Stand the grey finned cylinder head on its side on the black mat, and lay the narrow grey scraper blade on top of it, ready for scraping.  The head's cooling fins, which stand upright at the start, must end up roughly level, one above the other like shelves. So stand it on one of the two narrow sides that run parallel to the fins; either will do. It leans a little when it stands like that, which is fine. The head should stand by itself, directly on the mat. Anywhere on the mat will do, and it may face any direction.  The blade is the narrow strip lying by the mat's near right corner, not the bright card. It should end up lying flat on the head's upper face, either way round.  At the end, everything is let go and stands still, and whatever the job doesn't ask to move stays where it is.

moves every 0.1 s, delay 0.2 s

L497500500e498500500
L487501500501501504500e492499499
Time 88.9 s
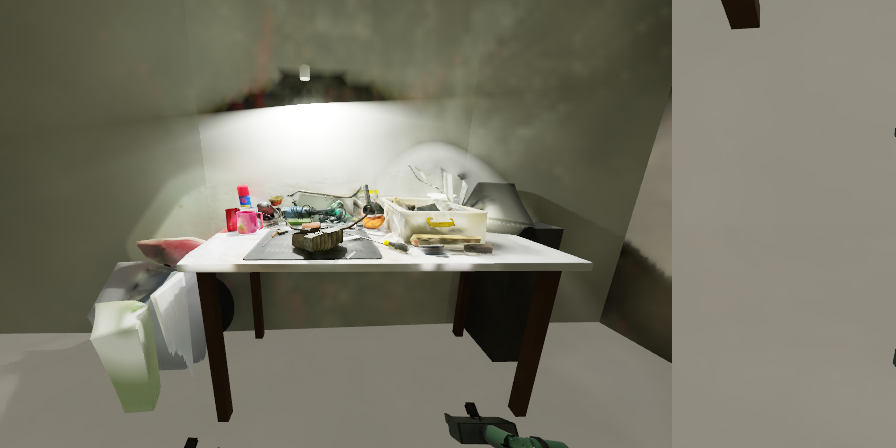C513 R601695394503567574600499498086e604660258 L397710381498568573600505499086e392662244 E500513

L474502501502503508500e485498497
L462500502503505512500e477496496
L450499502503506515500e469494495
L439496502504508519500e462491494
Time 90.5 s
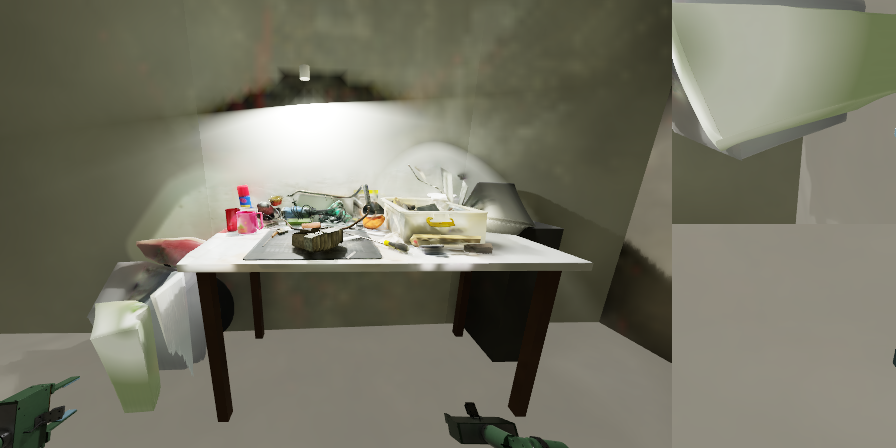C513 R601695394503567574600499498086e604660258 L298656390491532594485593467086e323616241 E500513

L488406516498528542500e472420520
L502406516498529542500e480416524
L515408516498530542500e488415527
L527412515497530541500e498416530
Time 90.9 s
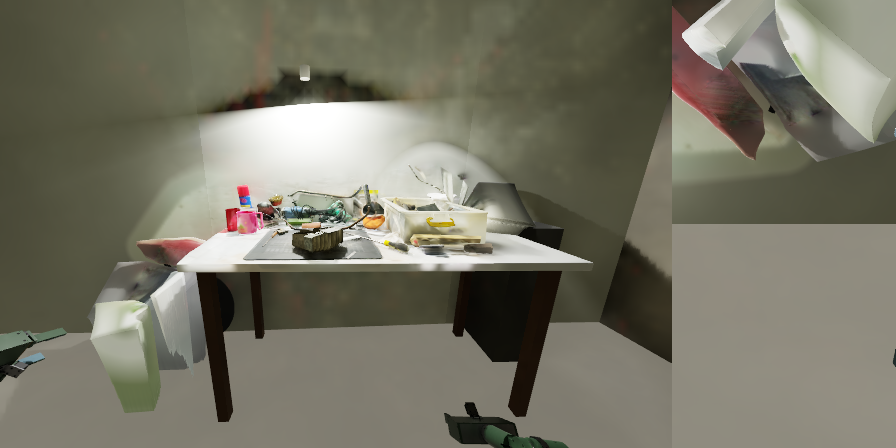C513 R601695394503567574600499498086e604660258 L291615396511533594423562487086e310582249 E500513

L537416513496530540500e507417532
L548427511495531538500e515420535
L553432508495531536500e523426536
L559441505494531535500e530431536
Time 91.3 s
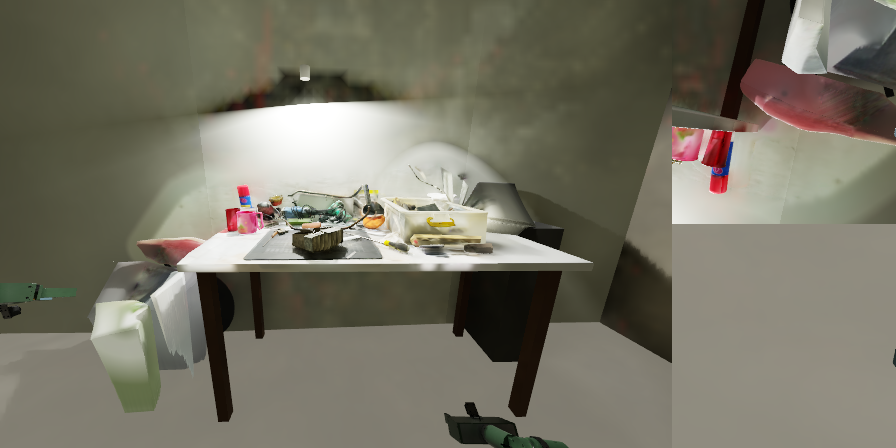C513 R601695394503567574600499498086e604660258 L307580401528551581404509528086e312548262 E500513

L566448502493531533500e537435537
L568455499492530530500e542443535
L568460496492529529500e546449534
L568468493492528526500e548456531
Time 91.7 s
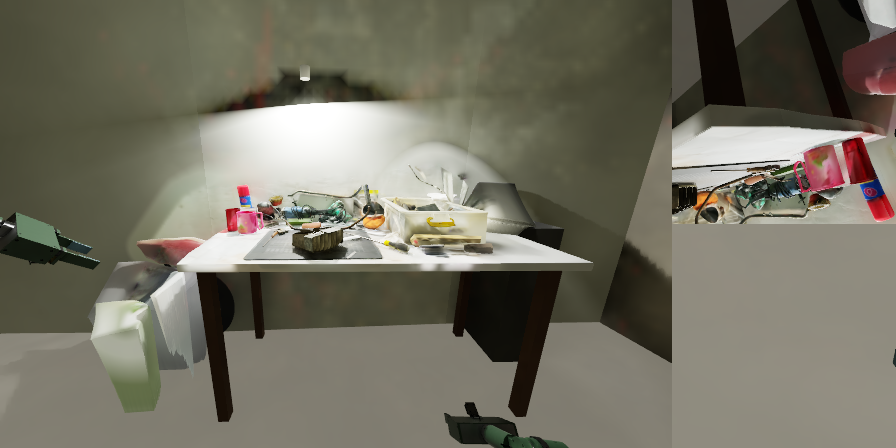C513 R601695394503567574600499498086e604660258 L335556402532573561433472569086e326520277 E500513

L566474492492527524500e549462529
L563478489492525522500e550468527
L558483487491522519500e548474523
L553487487492521517500e546479521
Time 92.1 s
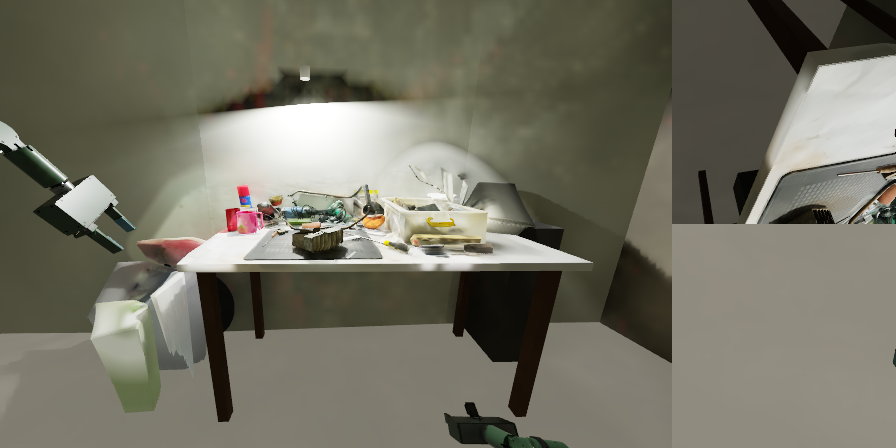C513 R601695394503567574600499498086e604660258 L363545398523589539479465591086e345503289 E500513

L548491487492519515500e541484518
L542492488493515513500e537488515
L534494489494513510500e531491511
L526496491495510508500e524493508
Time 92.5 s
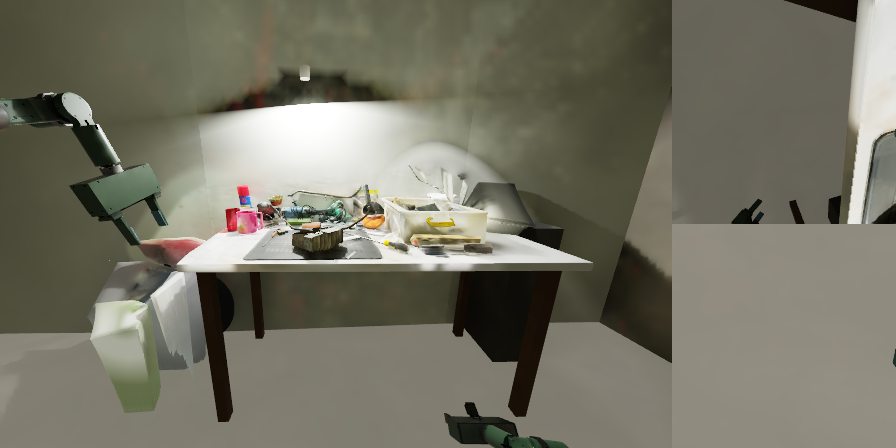C513 R601695394503567574600499498086e604660258 L384540392511597523512476596086e362495297 E500513

L519498493497507506500e517496505
L510499496498504503500e509498502
L503499499e504499501
hold
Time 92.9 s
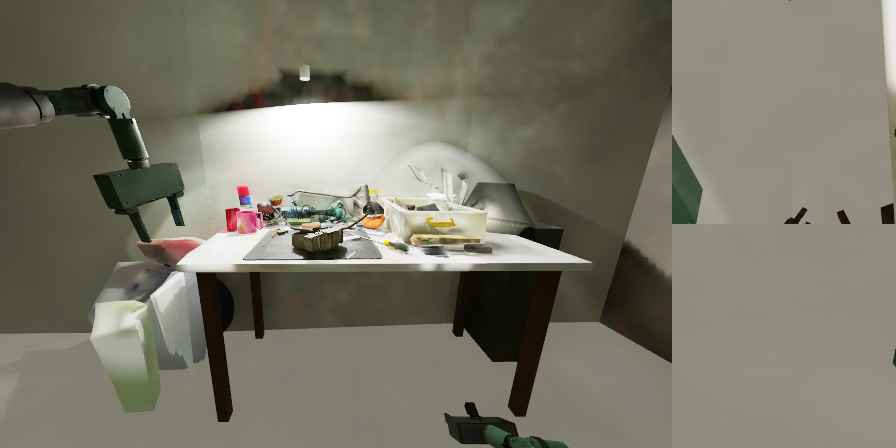C513 R601695394503567574600499498086e604660258 L393539389505598517525482595086e371493300 E500513

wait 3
B505501494
B510502489
B515503485
B518504481
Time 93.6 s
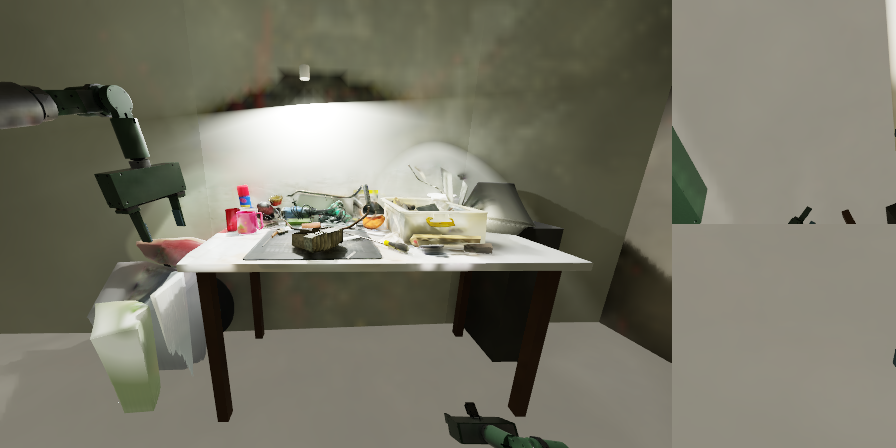C513 R602695394503567574600499497086e604660258 L393539390505598517525483595086e372493302 E500513

B518504480
B518504479
B518504479
B518504479
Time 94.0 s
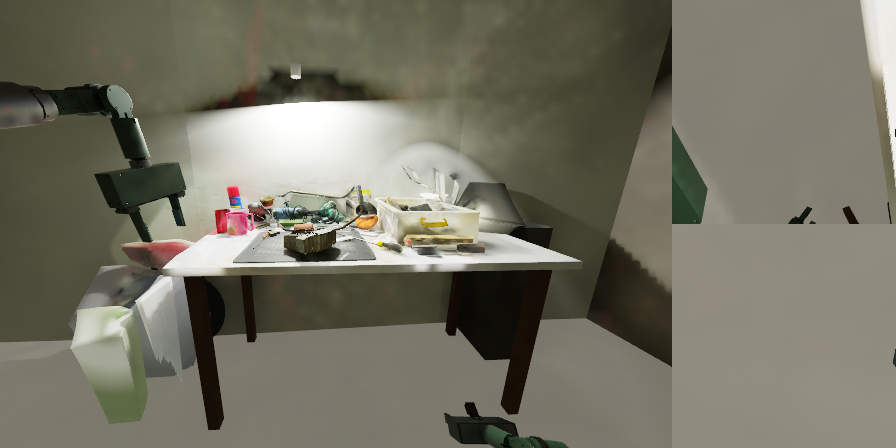C513 R604695396502567574600499498086e608660260 L396538390504598517525483595086e375492301 E500513

B519504479
B519504479
B519504479
B518504479
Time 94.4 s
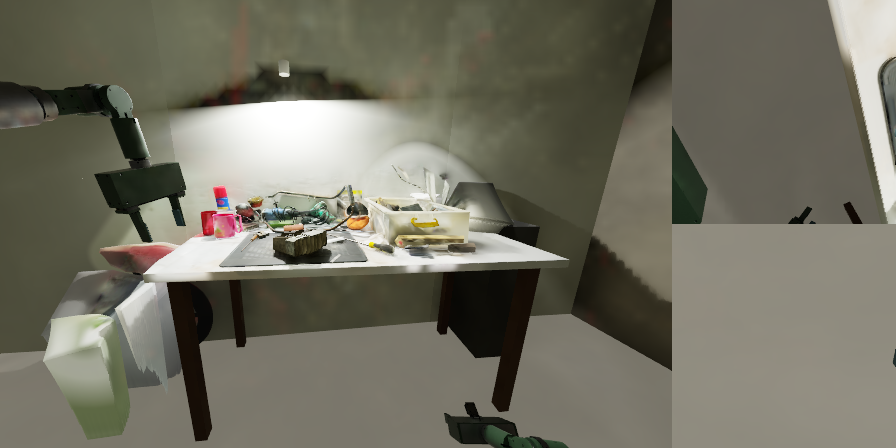C513 R602694391503567574600499496086e604659255 L394538388505598517526483595086e372492299 E500513

B518504479
B518505479
B518505479
B518505479
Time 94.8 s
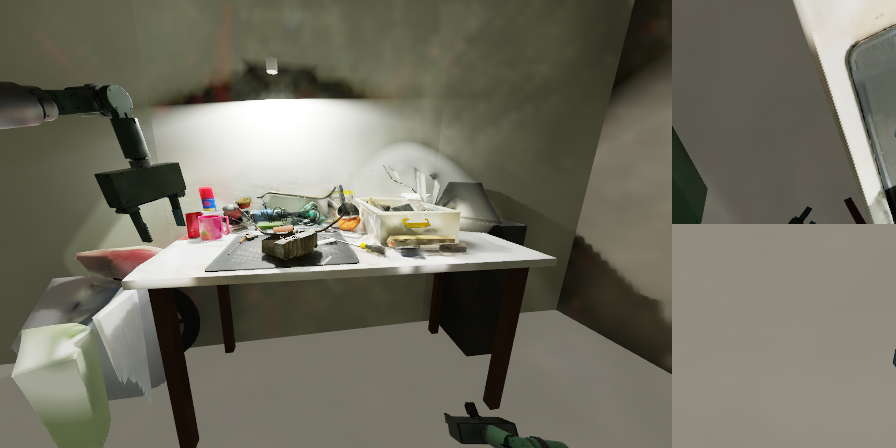C513 R604694396503567574600499497086e607659260 L395537391505598517525483595086e374492302 E500513

B519504479
B518504479
B519504479
B518504479
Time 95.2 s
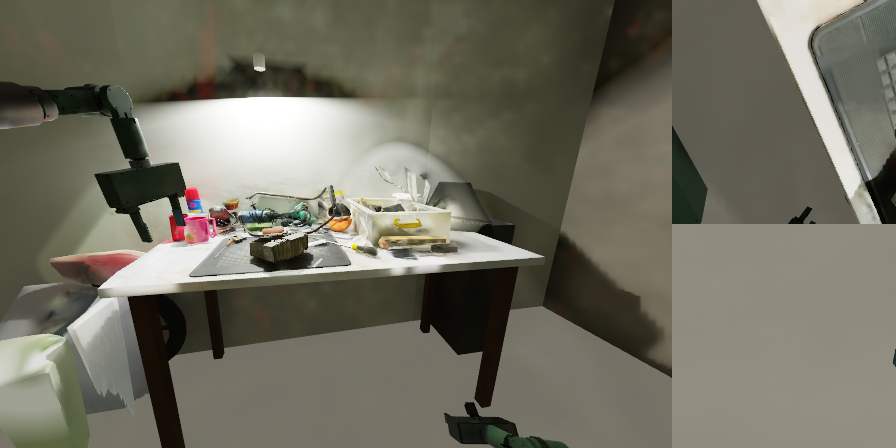C514 R604698395503567574600499497086e606663259 L395541392505598517526483595086e373496303 E500513

B518504479
B518504479
B518504479
B519504479
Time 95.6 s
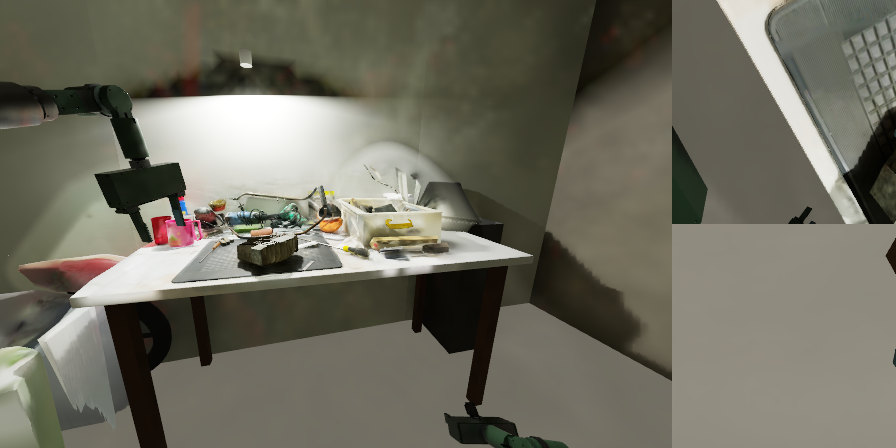C514 R603697393503567574600499497086e606662257 L395540389505598517526483595086e373495300 E500513

B519504479
B519504479
B518504479
B518504479
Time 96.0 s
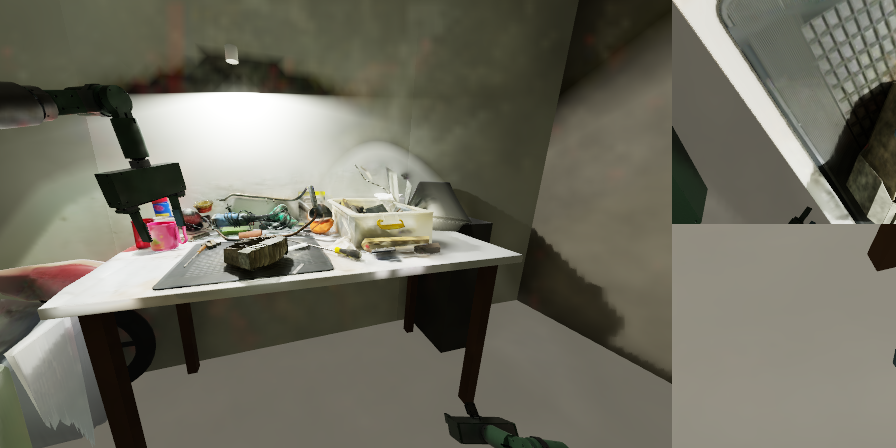C513 R601694394503567574600499497086e603659258 L393537391505598517526483595086e371491302 E500513

B518504479
B518504479
B519504479
B519503479
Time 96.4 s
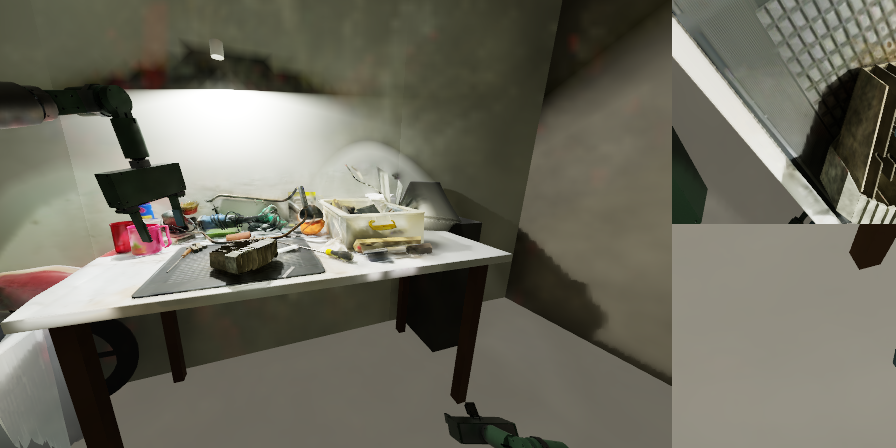C513 R605694395503567574600499497086e608659259 L396537391505598517525483595086e375491302 E500513

B519503479
B519503479
B519503479
B519503479
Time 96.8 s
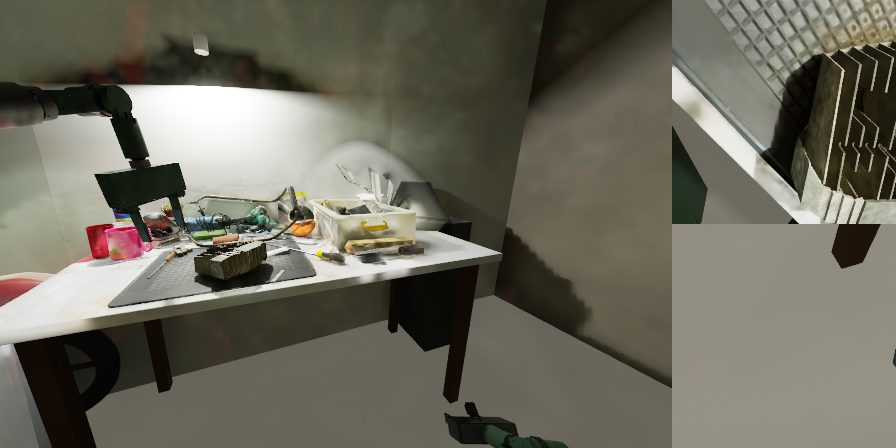C513 R605694393503567574600499496086e607659257 L396537390505598517526483595086e374491301 E500513

B519503479
B518502479
B518502480
B518502480
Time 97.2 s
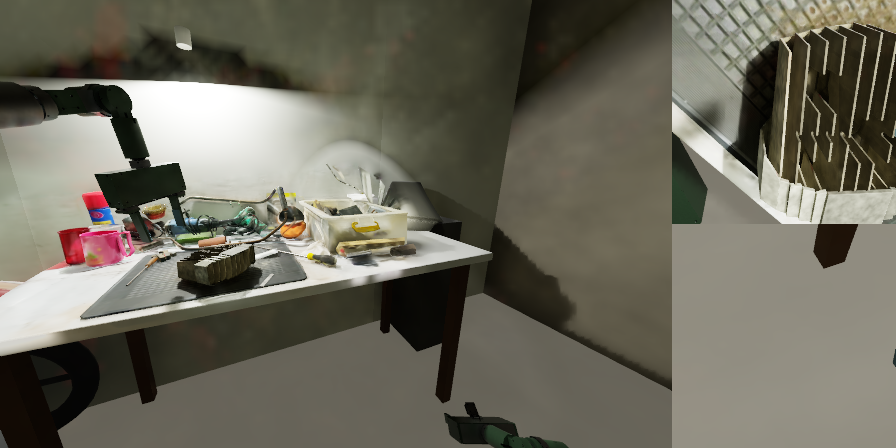C513 R603699392504567574600499496086e605664256 L395542390505598517527483595086e373496301 E500513

B519503479
B519503479
B519503479
B519503479
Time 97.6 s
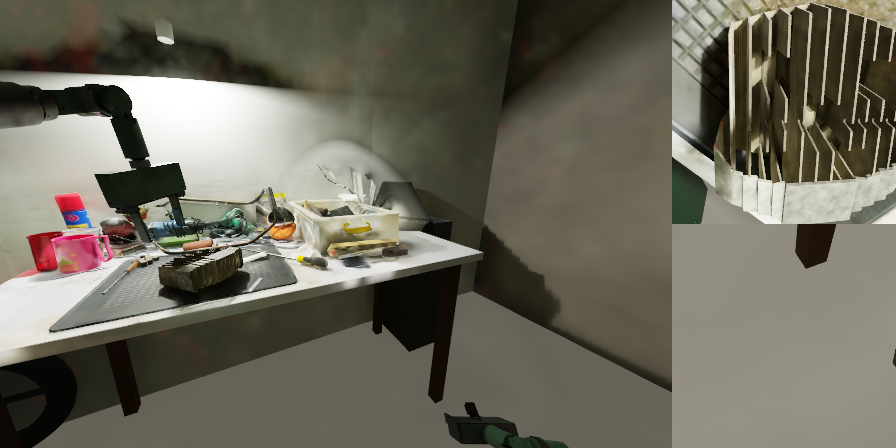C513 R606693398503567574600499497086e608658262 L397536393505598517525483595086e376490304 E500513

B519503479
B519503479
B514502485
B509501490
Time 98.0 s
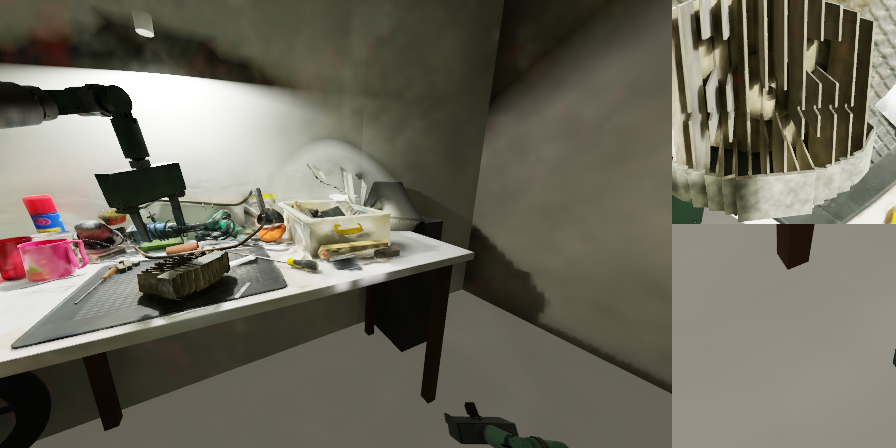C513 R602697393504567574600499496086e603662257 L394540392505598517527483595086e371495302 E500513

B504500495
hold
hold
hold
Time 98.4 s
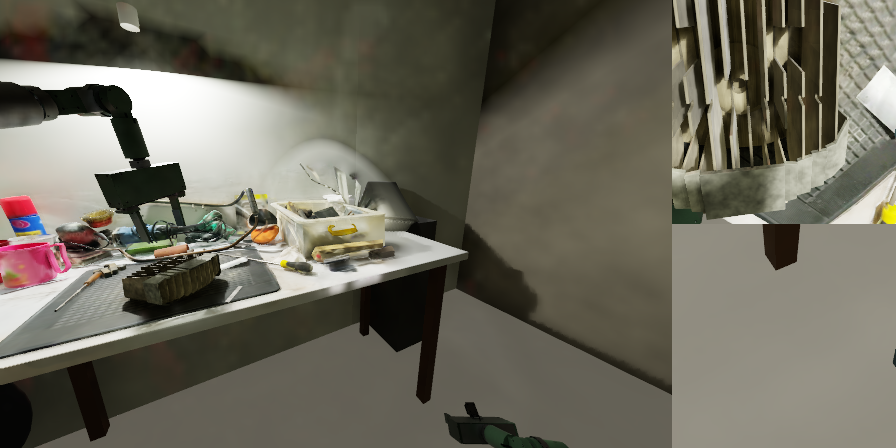C513 R601695394502567574600499498086e604660258 L392538388504598517525483595086e372493300 E500513

hold
L501502502499500501500e503503505
L506506505496500502500e514510519
L512512508492500503500e525520532
L517517509489500503500e532527539
L519519505489500502500e531528535
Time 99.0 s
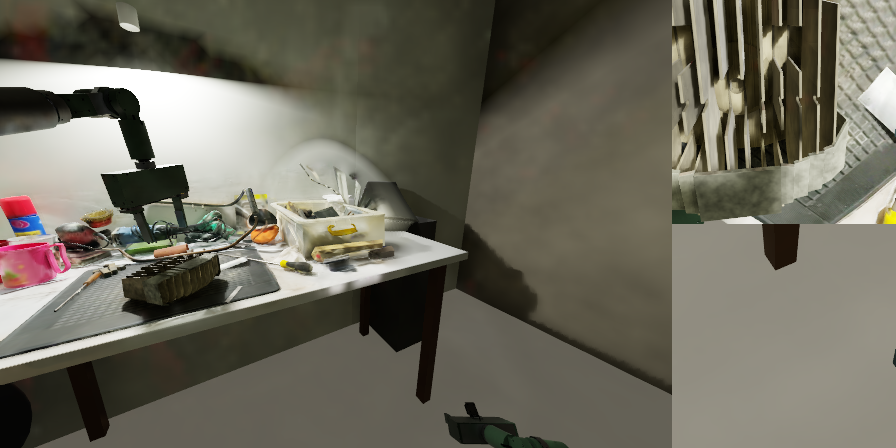C513 R601695394502567574600499498086e604660258 L394540390502599511525489596086e377497305 E500513

L514515502493500501500e519520522
L505507501e507508508
L501502501
hold
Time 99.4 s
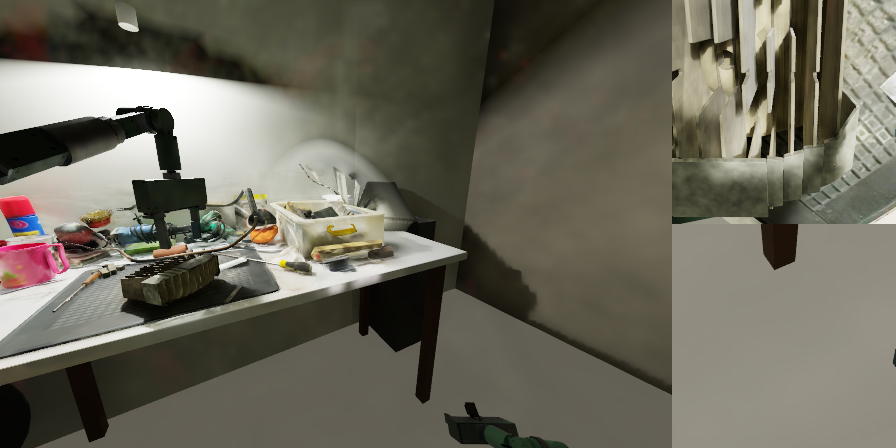C513 R601695394502567574600499498086e604660258 L400546391500600500525500597086e386505316 E500513

hold
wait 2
L500503500500500500494
L500505500500500500494
L500505500
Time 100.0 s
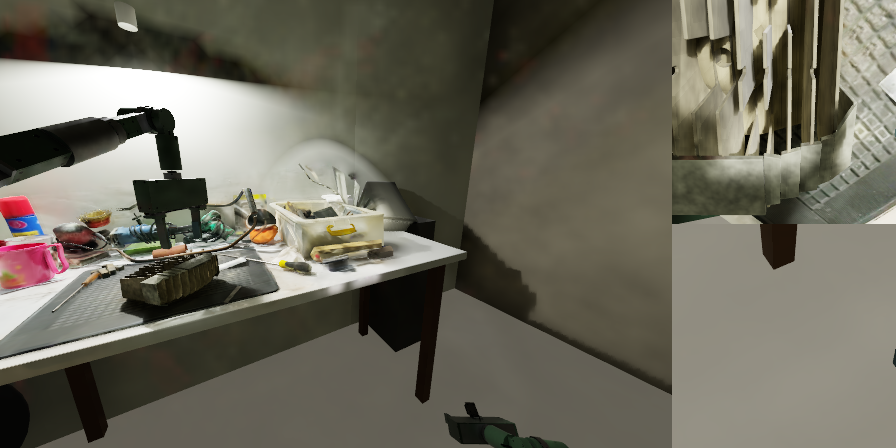C513 R601695394502567574600499498086e604660258 L400546391500600500526500597082e386505316 E500513

L500505500
L500504500
L500504500
L499503500
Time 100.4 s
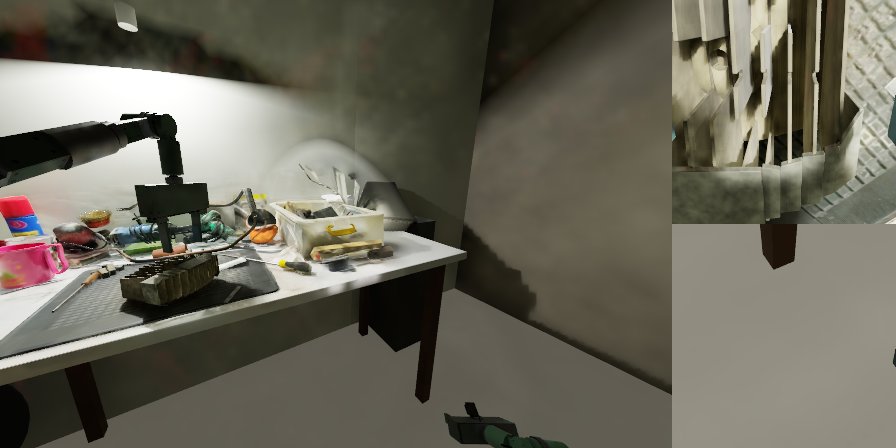C513 R601695394502567574600499498086e604660258 L400549391500600499526501597081e384505316 E500513

L499503500500500500493
L500504500500500500493
L500504500
L500504500
